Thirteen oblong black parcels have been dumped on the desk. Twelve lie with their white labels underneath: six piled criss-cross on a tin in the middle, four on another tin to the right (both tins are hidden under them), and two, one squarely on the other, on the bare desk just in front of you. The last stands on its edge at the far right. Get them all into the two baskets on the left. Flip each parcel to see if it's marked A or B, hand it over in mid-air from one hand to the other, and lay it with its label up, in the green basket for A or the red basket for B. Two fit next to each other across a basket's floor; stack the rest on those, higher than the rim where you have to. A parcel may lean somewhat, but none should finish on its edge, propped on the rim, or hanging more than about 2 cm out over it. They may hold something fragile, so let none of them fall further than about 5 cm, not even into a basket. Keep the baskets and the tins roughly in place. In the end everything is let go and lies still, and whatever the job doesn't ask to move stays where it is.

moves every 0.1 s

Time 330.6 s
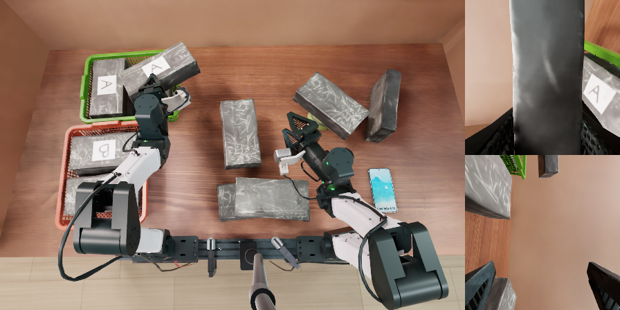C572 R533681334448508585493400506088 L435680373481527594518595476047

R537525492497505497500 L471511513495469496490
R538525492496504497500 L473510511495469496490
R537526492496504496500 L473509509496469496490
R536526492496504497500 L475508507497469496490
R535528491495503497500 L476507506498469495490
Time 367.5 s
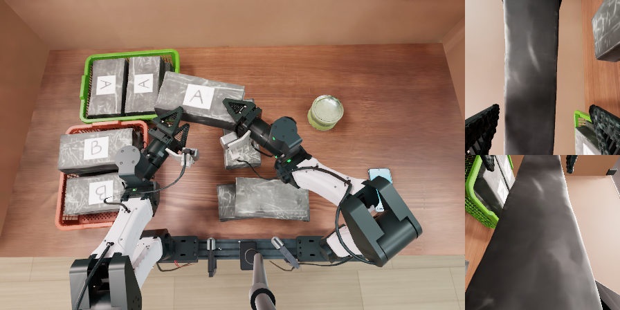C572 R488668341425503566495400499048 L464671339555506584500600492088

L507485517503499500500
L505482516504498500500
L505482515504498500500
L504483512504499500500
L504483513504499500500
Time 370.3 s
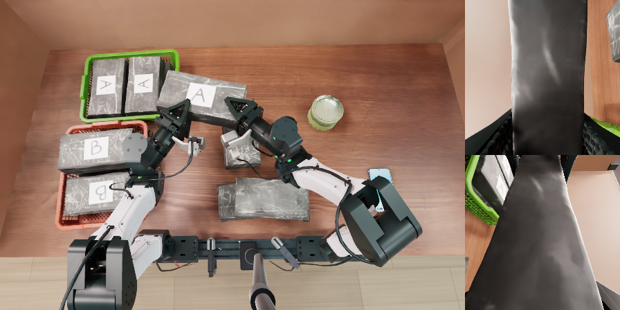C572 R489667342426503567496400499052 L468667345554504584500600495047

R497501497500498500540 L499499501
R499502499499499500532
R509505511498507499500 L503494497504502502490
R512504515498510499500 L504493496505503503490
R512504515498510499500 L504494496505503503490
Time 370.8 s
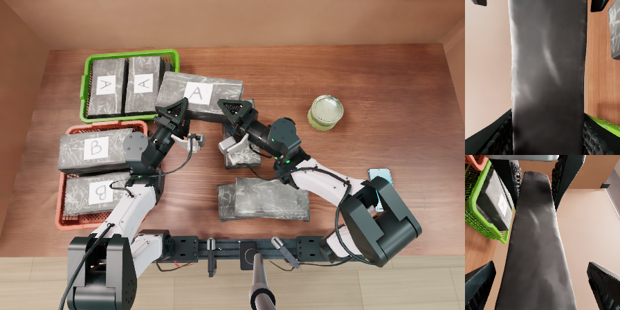C572 R485667338420502559496400497088 L466668347551505586503600492047

R510502513498509500500 L504495496504503503490
R518502504499508500500 L498497497503503503490
R526502495499506500500 L492498499502502502490
R534504484496505501500 L485498502
R537506478494503502500 L478499505501499501490
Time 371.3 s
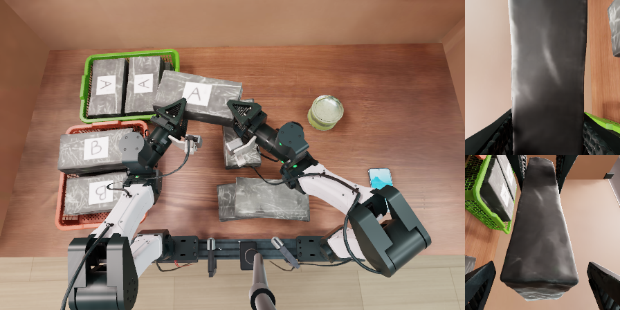C572 R493667336424503565495400499088 L464667346553504585501600495047

R536511476487503504500 L474502509500495501490
R534516476481503505500 L472507513498492500490
R531517475477503508500 L468509516498488500490
R531515476476503510500 L465510518497485500490
R530514477474503510500 L462510519497482500490
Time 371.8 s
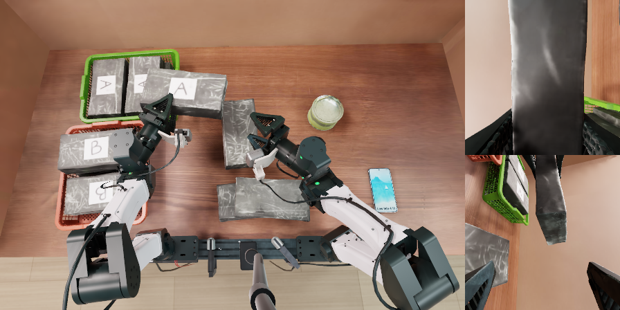C572 R507672327428516568501403523088 L454669351544505590501600493047

R529514477473502510500 L460510521497481500490
R527511476474502511500 L459510521497480500490
R525512476474502511500 L458510520497479500490
R523512476474502511500 L459509518497479500490
R522513476474502512500 L458510518497479500490
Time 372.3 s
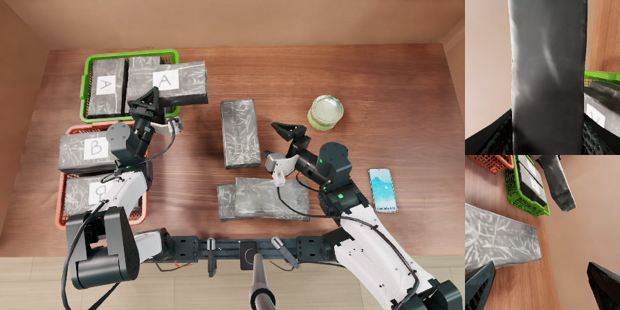C572 R519676319430531565513417554088 L442672359524509597502599490047

R521512477474502512500 L459509517497478499490
R520511477474501512500 L459510516497478499490
R519510478474501511500 L460509515498478499490
R517504479476500512500 L460509515498478498490
R515497482479500512500 L460509514497478498490
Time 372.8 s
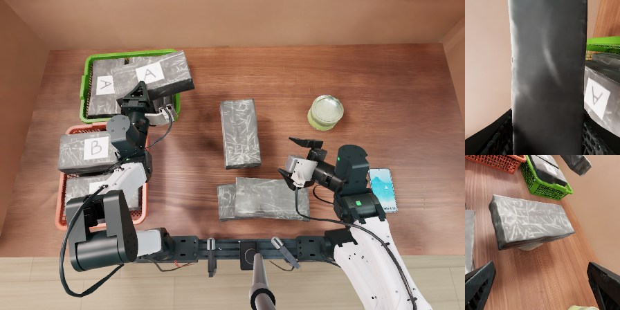C572 R530684310431547555526445580088 L429675366502512599503599488047

R513494483480500513500 L461508513497478497490
R512496483481500512500 L463508511498478497490
R512497484481500512500 L464510510497478496490
R512498485482500512500 L465512510497478496490
R512500487482499511500 L466510510497479496490
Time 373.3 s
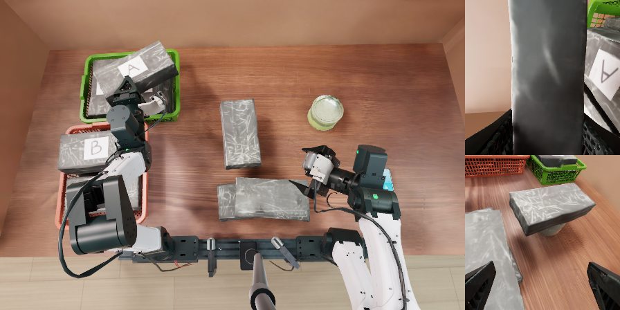C572 R537687301428556542538481590088 L416677371478515597508599487047

R511501488484499511500 L469510509498479497490
R512500490486499510500 L472510508498479497490
R512502491487499509500 L474510507498479496490
R512503494488500509500 L474510506498479496490
R512504495488500508500 L474509505498479496490
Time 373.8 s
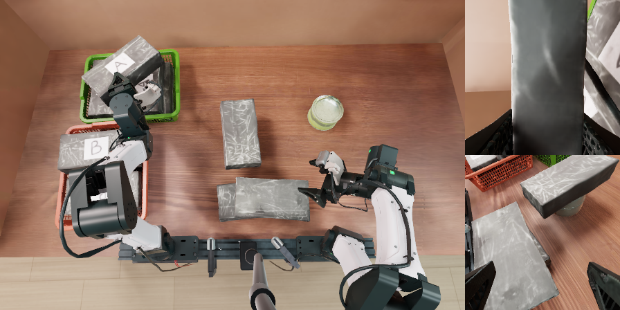C572 R543691295423558525542518589088 L406679375458518589513598486047

R512506494486501508500 L475509504498479496490
R513507495486501507500 L477509504499479496490
R513510495485502507500 L478508503500479497490
R513512494484502506500 L479508502499479497490
R512513493483502505500 L479509501499478496490
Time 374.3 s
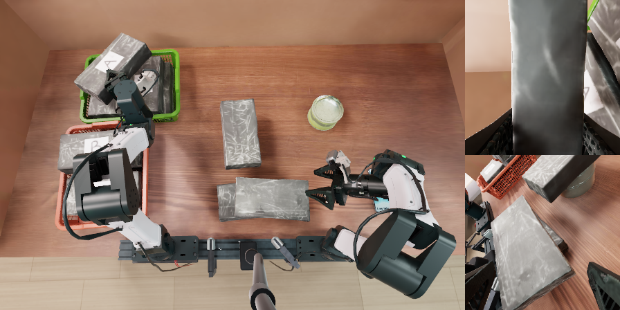C572 R548695291416553512542548577088 L399681378440521577518597487047

R512514493481502505500 L480508501500478496490
R512514493480502505500 L481507500501478496490
R511513493479502506500 L482507498500478497490
R510512493478503506500 L483507498501478497490
R508512493477503506500 L485506497501478497490
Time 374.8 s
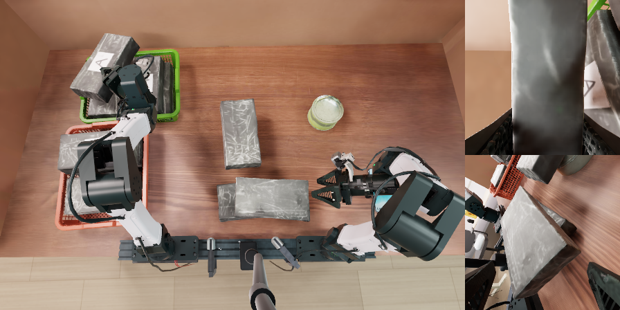C572 R552700289412547500538572558088 L393683380425525561524597489047

R507510493478504505500 L487506496502479497490
R505507494483503504500 L490505495502483498490
R504505495483503504500 L491505495503484499490
R504505496481503505500 L491506495502483499490
R504505496483503505500 L492507495501485499490
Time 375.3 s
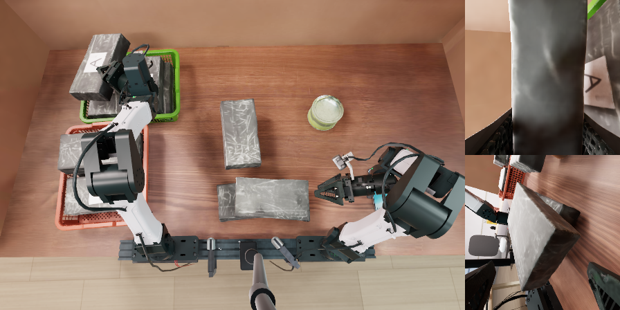C572 R554703287409540492535586538088 L389683380416527547527596493047

R504505496480504505500 L493506495501483499490
R503504496478504505500 L493505494502482498490
R502503496477504506500 L494503495504481499490
R502502496477504506500 L495503494505482500490
R501501497484503504500 L495502494505486501490
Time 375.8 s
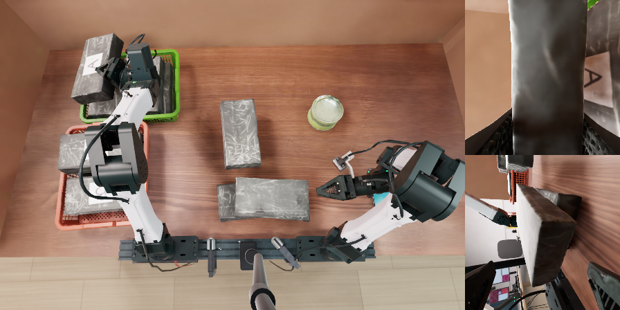C572 R555704287406531487529595514088 L388684379411531533531595496047

R501500498490502502500 L496503493504490502490
R500499498495502501500 L497503493503493502490
R500499498496501501500 L497505494500494502490
R500499498497501501500 L498505495500495502490
R500499498497501501500 L498505495499495502490
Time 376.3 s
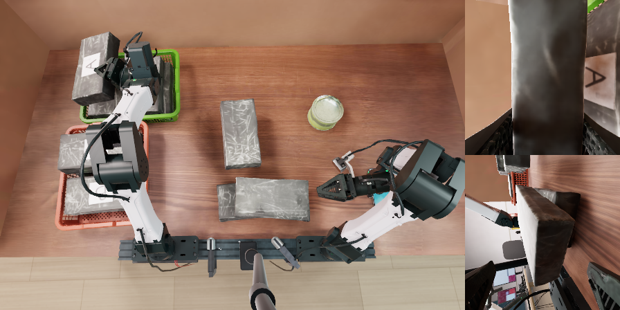C572 R555704287405530486529595509088 L387684378409529530531595501047

R500500498 L498505495499496502490
R499500498 L499503497499497501490
R499500498 L499501498
hold
hold
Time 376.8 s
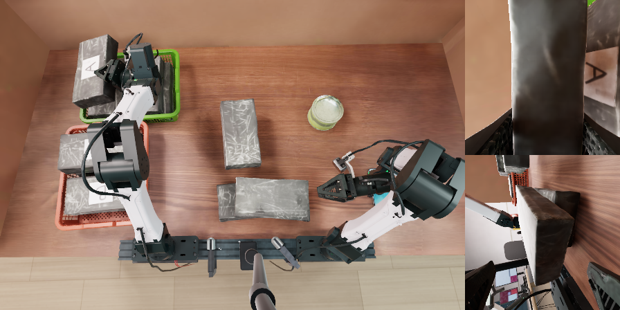C572 R556704287405529487528596508088 L387685377408528527530595502047

hold
hold
R490502498 L502507500
R481505497 L504514499
R473507499500499500500 L503519499
R467506501 L501524497
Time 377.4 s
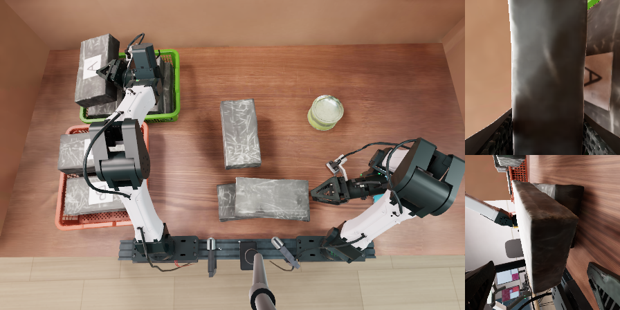C572 R550707284406529483528596506088 L388686378408528528530595504047

R469504503 L499523495497500499490
R472502504502503501500 L499523492495500499490
R475501505502503501500 L498518492496500496526
R475501505502503501500 L497513492496500493526
R478500505502504501500 L496509494498501489538
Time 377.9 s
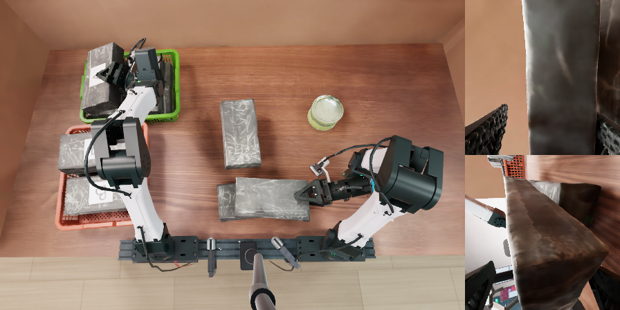C572 R540711283406529482529596507088 L388691376409532525533594498076

R481499505502504501500 L494499500504501486517
R487496506502504501490 L496497503507501482508
R490493506502503501490 L495499502508500480500
R492489505502502501460 L497502503509500479500
R492486504503502501460 L500504504509500479500
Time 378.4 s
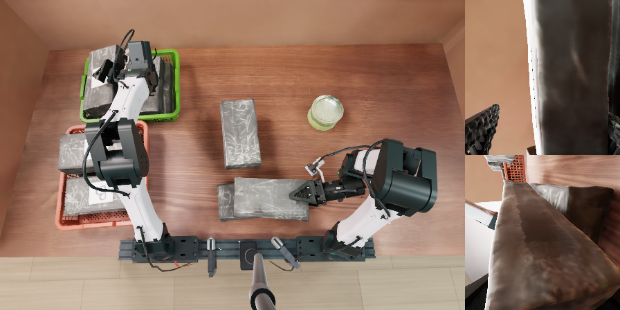C572 R536709284405528484528596504058 L388693376416549525550586498088

R492482504503502502460 L503505503508500482500
R494484503505499499460 L504505503507500485500
R494484502505498499460 L505505502505501489500
R494484501505498498460 L505503501503501492500
R495482501505497498460 L509499500502501494500
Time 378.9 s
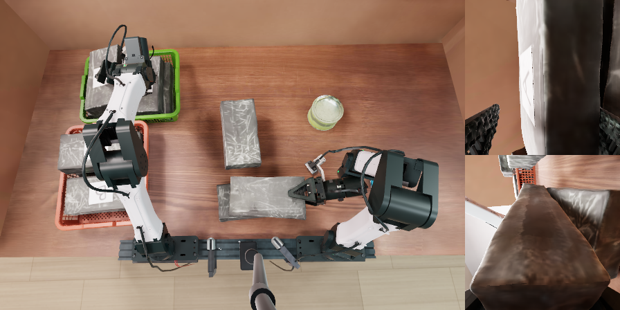C572 R534702284404526487526597502049 L391694377423558527561579503088

R496479501505497498460 L512494501501500496500
R498474502505497498460 L517484502502501497500
R498467505506499499460 L523476504502501497500
R498466508507500499460 L521469503
R498468508507500499490 L516463503503500499500
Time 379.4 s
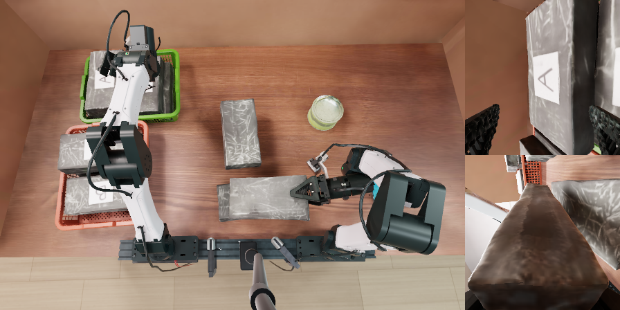C572 R533691283405528484528596502048 L398684377425560527563578503088

R497478508507500500490 L508479502
R497488507506500500490 L503496500
R497492506505500501490 L501507498
R497493506505500501490 L500508498497500498500
R497493506506500501490 L500508498497500498500
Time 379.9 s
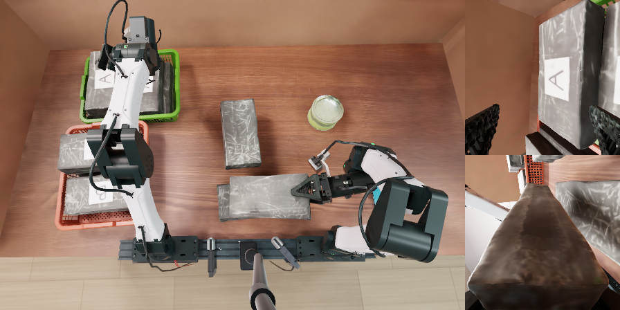C572 R533688283406529484529596503048 L399678378424559528562578506088

R497493507506500501490 L500509499
R498494506505500501490 L500509500
R498495505504501501490 L500508499
R498496503502501501490 L500505499
R499497502 L500503499
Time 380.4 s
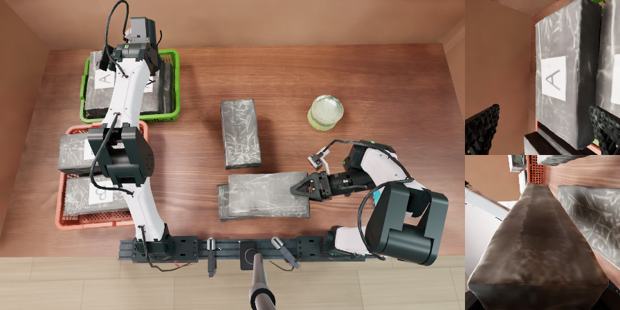C572 R533687284406530484529596507048 L400680378425560528563578504088

R500499502 L500502499
L499502499
hold
hold
hold
R496487505506499502490 L503493497502501498500
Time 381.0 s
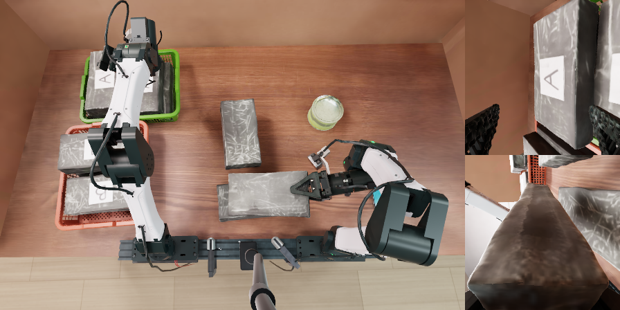C572 R533686284406529485528596507048 L400680378425560528564577504088

R491474510512499503490 L506486493505503495500
R486463516520498505490 L510477488508504492500
R484457519524498506490 L513465484511505489500
R483459520524498506490 L515454482514505488500
R482461520524499507490 L516453481515505488500
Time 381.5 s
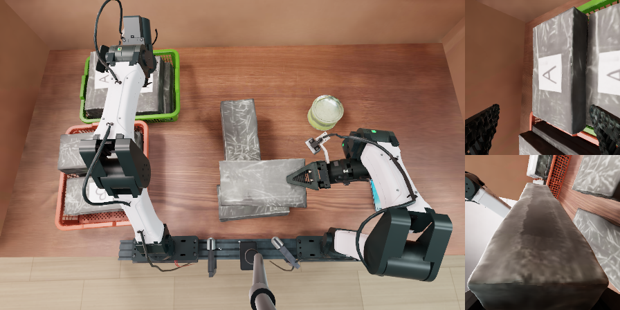C572 R527673291405529488523590536048 L404673375434565536572569507088

R483466520523499507490 L518459479513505488500
R483468519521500507490 L520465478512506487500
R483471518520500507490 L522468476511507487500
R483472516518500506490 L524467474511507487500
R484475515516500506490 L526466473511508487500
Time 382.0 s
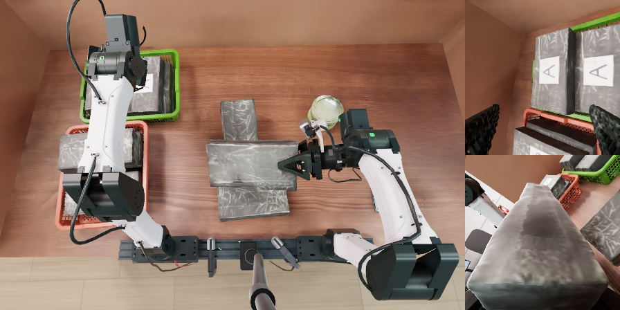C572 R521664299404528497518569571048 L410660367447568550582556512088

R485478514514500506490 L528466473511508488500
R485482511513499505490 L529469473511509488500
R485488509511499505490 L529471472511509488500
R486496508511499504490 L530473471510509488500
R487501507511500503490 L530473471510510488500
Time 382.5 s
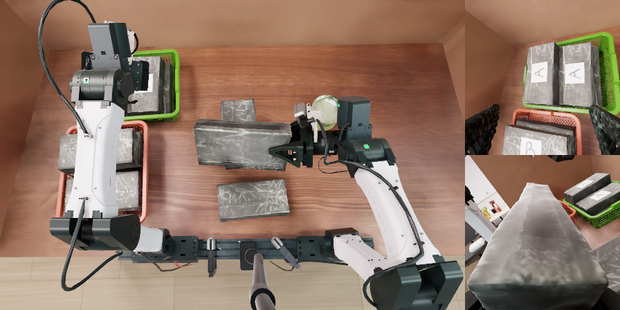C572 R514656307402522503512540591048 L420647358461567564590541511088

R487505508512500501490 L531475470510510488500
R488506509513501500490 L530477470510510488500
R488509512515502499490 L531480469510511488500
R489512514516503498490 L530482469510511489500
R489515515517504498490 L530484470510512489500
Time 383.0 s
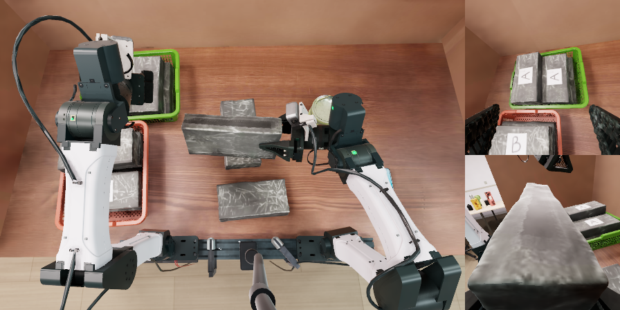C572 R509654311402517506508511599048 L430638347477561576596528506088

R489517518518505498490 L530485471510512489500
R490519519519505497490 L530489472510512489500
R490519520519506496490 L530491472510512490500
R490519520521506496490 L529495472509513490500
R490519520523506496490 L528497473509513490500
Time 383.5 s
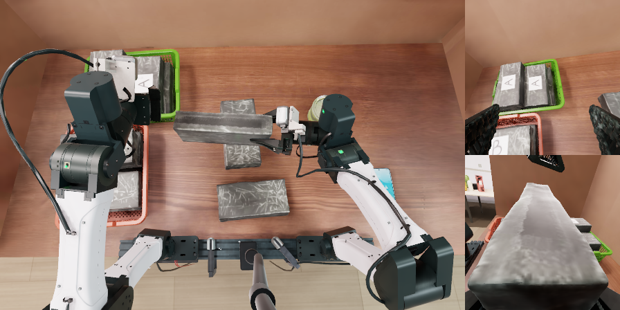C572 R504656317402515511508481598048 L440632337495552585599515497088

R491519520523507496490 L527501474509513491500
R492519520523507496490 L527505474509514491500
R492519519524508496490 L526510475508514492500
R492519520524508495490 L525513476508514492500
R492519520523508495490 L524518478508515492500
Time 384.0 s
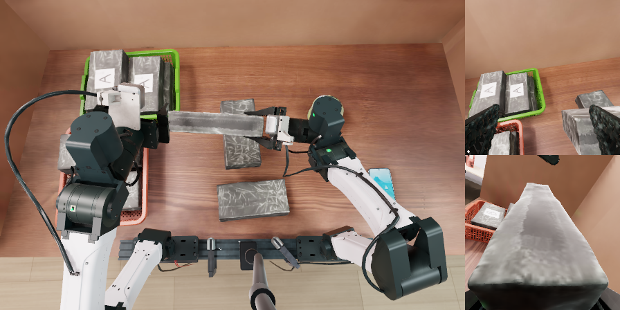C572 R499659322402512517508449586048 L449633328512539591599505484088

R493518520524509495490 L523523479508515492500
R494517519525509495490 L521528481507516493500
R494517519525509495490 L519532482507516494500
R494517519525510494490 L516536485507516494500
R495517519524510494490 L515539486507516495500
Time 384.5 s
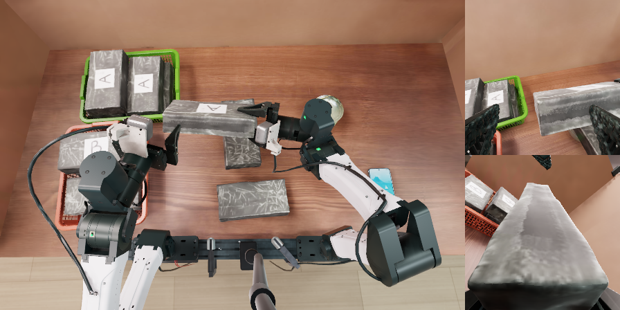C572 R495661326403509523507423563048 L455643322530524592595499470088

R495516519525510494490 L514541488506516496500
R496515519525510494490 L514538489506515497500
R496515518525511494490 L513524491504512499500
R496514518525511493490 L511513492502509500500
R497515517524511493490 L507503495502506501500
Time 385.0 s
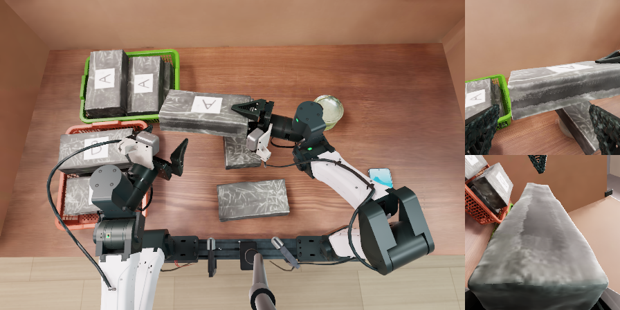C572 R492663331405506529504406533048 L458653320541519589591495459088

R498513518525512493490 L504502496502504502500
R497512519525512493490 L503503497502503502500
R496513519524512493490 L502503497502503502500
R496513520517511494490 L501503497502502502500
R496510519511510496490 L501502498
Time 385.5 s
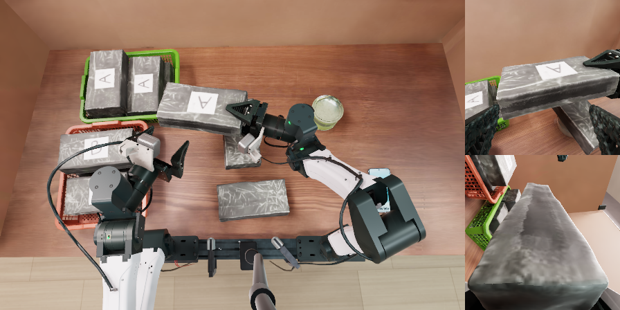C572 R489666335406504535498400506048 L459654319543518588590497456088

R497506519507509498490
R497500519506508500490
R496496519506507501490
R496493519506507501490
R496494518505507501490
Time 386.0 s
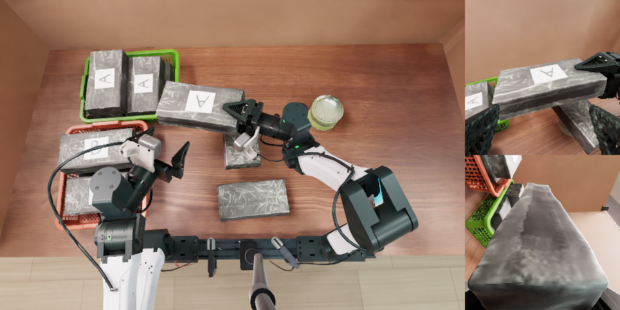C572 R487669338407505537495400501048 L459654319544518588590498456088

R498494515505507501490
R500494514504507501490
R501494513503507502490
R501493512503507502490
R501494512502506502490
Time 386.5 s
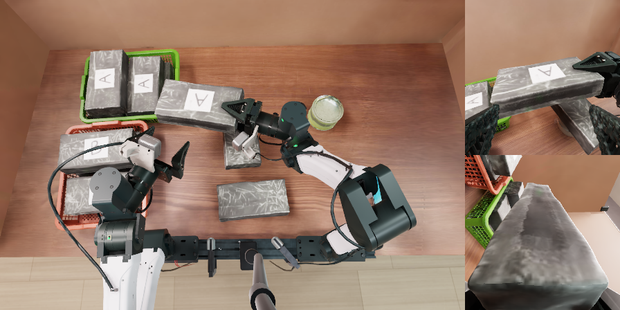C572 R487669338407505537495400499048 L459654319544518588590498456088

R501494512502506502490
R502495510501506501490
R502497507500504501490
R501498504
R500498502
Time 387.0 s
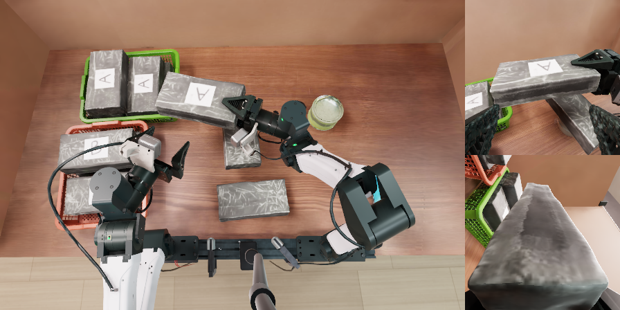C572 R487668341409503542496400498048 L459654319544518588590498456088

hold
hold
hold
hold
hold
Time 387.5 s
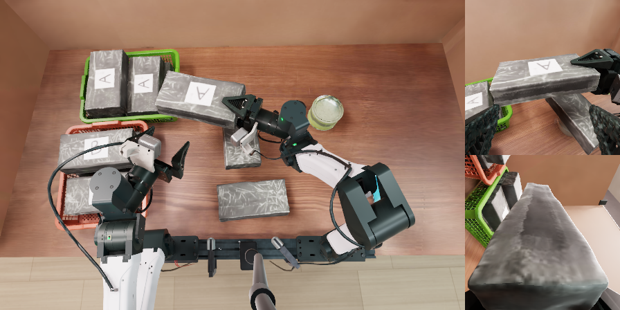C572 R487668341409503542496400499048 L459654319544518588590498456088

hold
L500500500509503521500
L500500500519507542500
L500500501527511559500
L500500501531513568500
L500501500532513573500
